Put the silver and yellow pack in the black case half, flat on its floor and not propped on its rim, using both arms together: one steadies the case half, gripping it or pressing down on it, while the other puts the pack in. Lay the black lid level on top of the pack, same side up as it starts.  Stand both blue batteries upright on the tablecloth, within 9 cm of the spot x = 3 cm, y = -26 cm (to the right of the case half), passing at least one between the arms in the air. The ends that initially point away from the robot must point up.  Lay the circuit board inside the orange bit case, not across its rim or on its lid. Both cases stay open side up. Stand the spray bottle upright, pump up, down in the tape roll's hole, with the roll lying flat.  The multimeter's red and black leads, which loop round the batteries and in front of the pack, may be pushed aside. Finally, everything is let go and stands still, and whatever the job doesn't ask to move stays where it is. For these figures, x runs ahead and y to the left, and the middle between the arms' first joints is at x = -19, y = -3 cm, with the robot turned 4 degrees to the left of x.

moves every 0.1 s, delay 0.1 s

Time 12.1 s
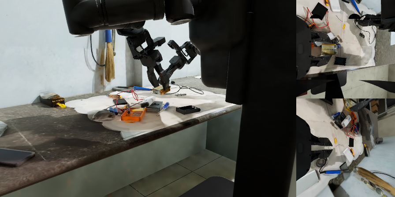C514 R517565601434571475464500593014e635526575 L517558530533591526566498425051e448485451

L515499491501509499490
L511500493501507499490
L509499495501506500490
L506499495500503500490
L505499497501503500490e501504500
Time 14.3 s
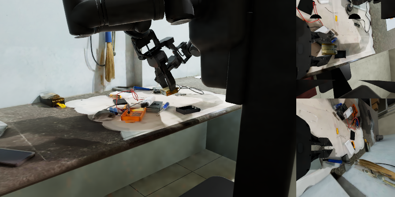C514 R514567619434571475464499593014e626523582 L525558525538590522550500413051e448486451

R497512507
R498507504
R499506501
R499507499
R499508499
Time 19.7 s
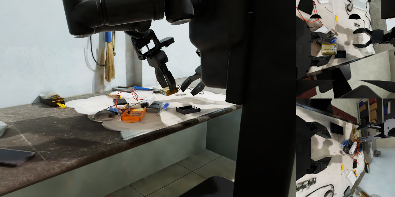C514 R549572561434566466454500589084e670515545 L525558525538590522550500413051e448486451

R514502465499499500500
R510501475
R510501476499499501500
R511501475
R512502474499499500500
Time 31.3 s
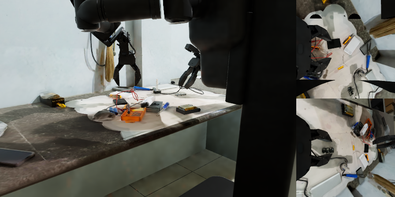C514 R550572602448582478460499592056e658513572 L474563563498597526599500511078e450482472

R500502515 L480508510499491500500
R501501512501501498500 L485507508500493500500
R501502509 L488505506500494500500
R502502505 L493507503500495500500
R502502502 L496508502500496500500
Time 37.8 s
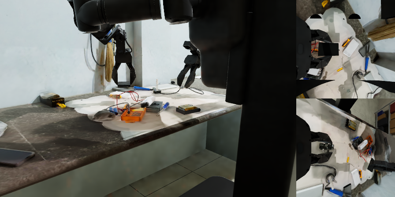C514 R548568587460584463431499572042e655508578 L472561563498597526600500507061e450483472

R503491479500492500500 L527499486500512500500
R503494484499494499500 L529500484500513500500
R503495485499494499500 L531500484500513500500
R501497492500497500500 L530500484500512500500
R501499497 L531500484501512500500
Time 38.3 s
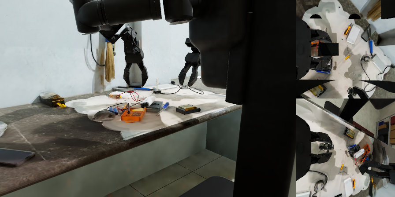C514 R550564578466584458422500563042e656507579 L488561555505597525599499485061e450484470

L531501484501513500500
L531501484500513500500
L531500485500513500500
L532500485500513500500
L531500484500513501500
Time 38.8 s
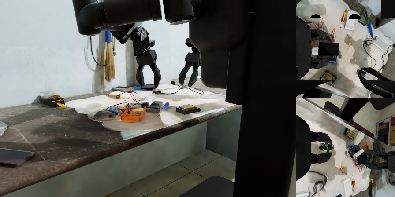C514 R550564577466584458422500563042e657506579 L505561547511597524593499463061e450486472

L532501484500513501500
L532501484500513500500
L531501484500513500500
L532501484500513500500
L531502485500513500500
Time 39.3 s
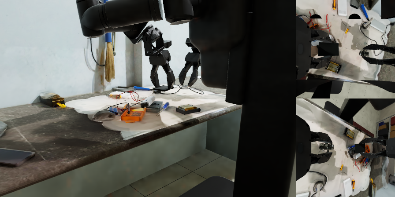C514 R550564578466584458422500563042e657506579 L522561539516597521582499442061e452487478

L531503485500513500500e506496517
L531505484500514500500e507495519
L528505485501513501500
L525509487500511500500
L521512491500510500500
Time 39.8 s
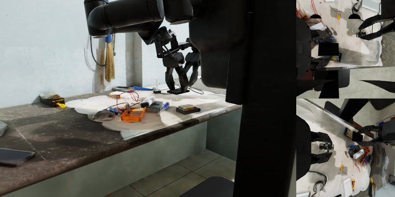C514 R550564578466584458422500563042e657506579 L537564532520597517566500425061e456487487

L517513491500509500500
L513510492500507500500e506499510
L510508494500505500500e504494509
L506507498500504501500
L505506498500503500500
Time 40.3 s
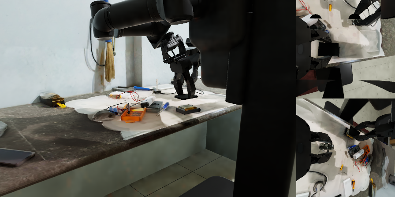C514 R550564578466584458422500563042e657506579 L545569528522597514555499417061e459489492

L503505499500502500500
L503505498500502500500
L504505498500503500500e502495505
L504505498e502494506
L502504499501502501500
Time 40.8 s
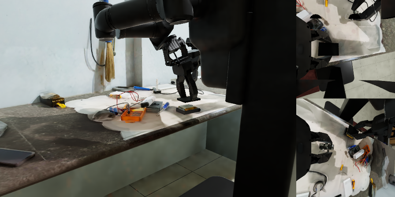C514 R550564578466584458422500563042e657506579 L548571527523596513551499414061e461490494

L500503500
hold
hold
hold
L500505501
L500509501
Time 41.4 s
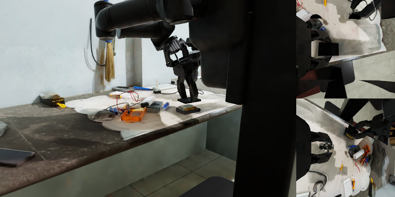C514 R550564578466584458422500563042e657506579 L548572527523596513550500413061e461489495

L500510500
L500506501
L500505501
L499506501
L499507501e500499501
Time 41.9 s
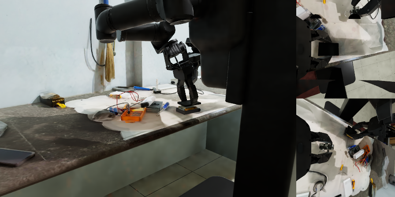C514 R550564578466584458422500563042e657506579 L548576527523597513550500413061e461491494

L499507501e500498501
L498505502
L499502501500500500519
L500500502500500500519
L500500502500499500515
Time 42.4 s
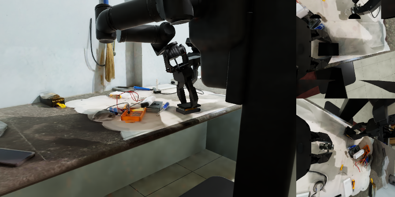C514 R550564578466584458422500563042e657506579 L548578526523597513550500413068e461491494

L499500502500499500506
L499500502
L499500502
L499500502
L499500502
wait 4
L499489501
L500477501
L491471500501499501494
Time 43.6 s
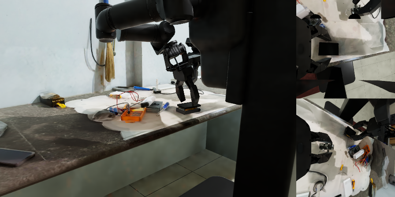C514 R550564578466584458422500563042e657506579 L548577526523597512551499414078e461491495

L482470497501497501494
L481475497500497501488
L476487496500498501488
L469496492500498501488
L464499489500497501488
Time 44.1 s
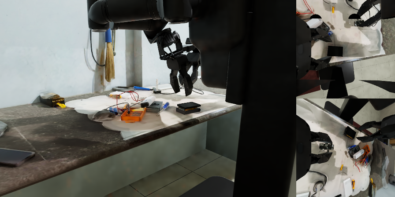C514 R550564578466584458422500563042e657506579 L539565525521597513555499416065e455481487

L479498492500498500488
R495499495500499500500 L479499493500498500491
R489499490 L471500491500498500494
R486499487500497500500 L465500489499497501500e490490459
R491500490 L480499491e494489476
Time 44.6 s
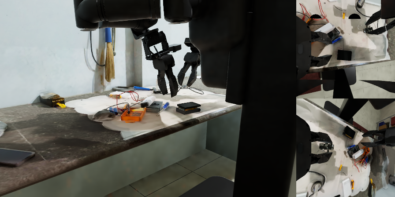C514 R548564575467584458421500562042e654508579 L524565521520597514559499419052e449481469

R486499486500497501500 L479499492500499501500
R479499480500497500500 L471500490500498500500
R473498473499495500500 L465500489499496500500
R481498482499496501500 L480500492
R482498482500497501500 L480500492500498500500
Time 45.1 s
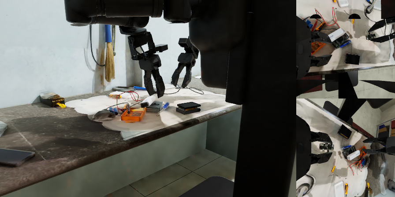C514 R540564567469584455418500557042e645514581 L509564517519597514563499422051e448477452

R478499479500496500500 L473500490500498500500
R473498472499494501500 L466500488499497501500
R482499483500497500500 L481500492
R482499483500497500500 L481500492500498500500
R477499478500496500500 L472500491500498500500
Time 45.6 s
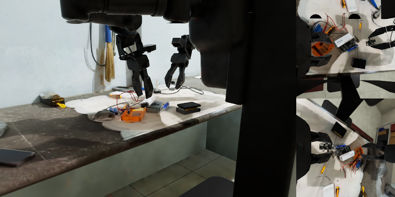C514 R530564558471584454415500553042e634520582 L496564514518597515566500424051e449476438

R473498472499495500500 L466501488499496500500
R483499482500497500500 L480501493
R482499483500497500500e478500505 L479501494499497500500
R478500479500496500500e471501505 L471500492500498500500
R473498474500494500500 L464500490500496500500
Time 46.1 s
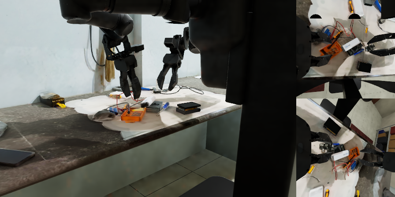C514 R520563548474584452412500548042e621523582 L483564510517597515568500427051e453476426

R482499484500497500500 L479501493499497500500
R482499483500497500500 L478501494499497501500
R478500479500496500500 L471500492499497500500
R474498472500495500500 L464500490500496500500
R483499483500497500500 L477501494
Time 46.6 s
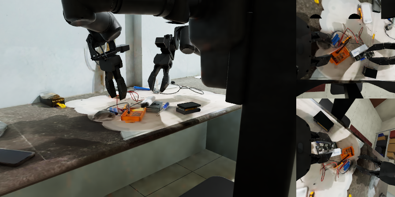C514 R509563537477584450409500542042e607525581 L468564506515598515572500431051e457478417

R483499483500496500500 L478501493499497500500
R478500479501496500500e470495498 L472500492499497500500
R473499472500495500500e463494496 L464500491500496501500
R483499484500497500500 L478500495
R485499486501497500500 L486500496
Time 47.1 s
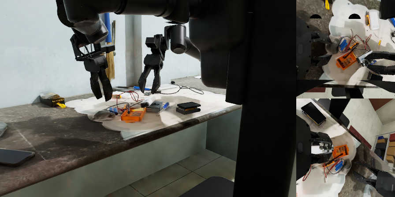C514 R499562527480584449407500536042e593524579 L454564502514598516575500434051e460478413

R483500484501497500500 L489500497500499500500
R482499481500496500500 L488500497
R485500486 L491500497
R488500489500498500500 L492500498
R493500493e490493501 L495500499
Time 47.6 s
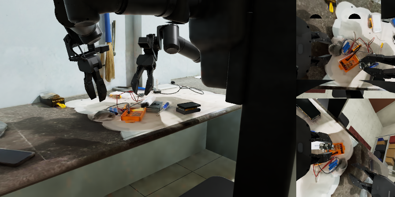C514 R492562520483584448405500532042e584523576 L449564500514598516576500435051e460478412

R495500494e491492503
R495500496501499500500
R495500495
R494500494500498500500
R494500494
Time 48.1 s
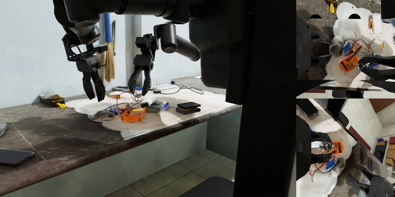C514 R489562517483584448405500530042e580521576 L448564500513598516576500435051e460478412

R495500494
R496500494
R497500497e494494502
Re496494504
hold
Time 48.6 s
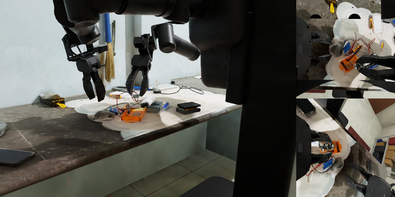C514 R487562515484583447404500529042e578520575 L448564500513598516576500435051e460478412

R501502501
hold
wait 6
R498505494500497500500
R497510487500495500500
R496517477500494499500
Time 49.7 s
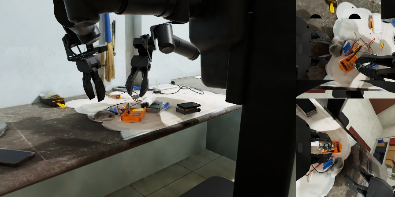C514 R487564514485584448404500527042e577519575 L448564500514598516576500435051e460478412

R496519475500493500500
R497518477500493500500
R498518486500496500500e492498495
R498516492e495497498
R499514497
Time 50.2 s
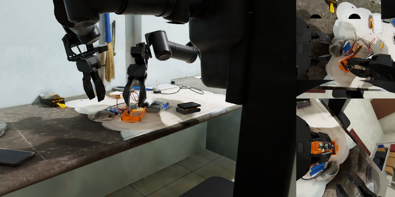C514 R485572505490584446402500518042e573520571 L448564500513598516576500435051e460478412

R500511497500499499500
R500507495
R500506496
R500506497
R500507498
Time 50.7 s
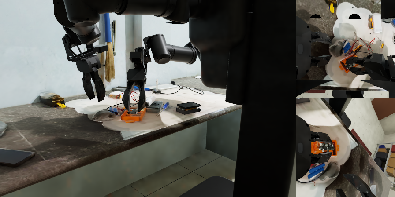C514 R485577504491584446402500517042e572520570 L448564500513598516576500435051e460478412

R500506498e498496503
R500506498e498496503
R500505501
R500503501501500500514
R500501500500499500511
